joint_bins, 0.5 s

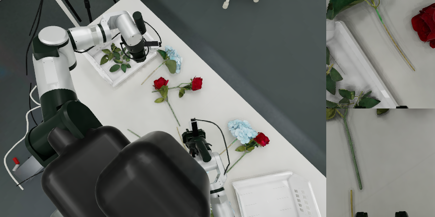R joints -33 -42 53 -105 -30 41 -84, 298 -40 107, 32 51 -80, 84 -55 -1, 23. L joints -43 76 -38 -82 81 66 109, 373 414 196, 8 -6 -100, -56 -83 0, 24. Camera 153 20 1056, 13 13 -98, 72 -69 0

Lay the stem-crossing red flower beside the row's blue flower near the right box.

117 130 137 130 117 128 117 69 128 128 128 128 128 128 128 70
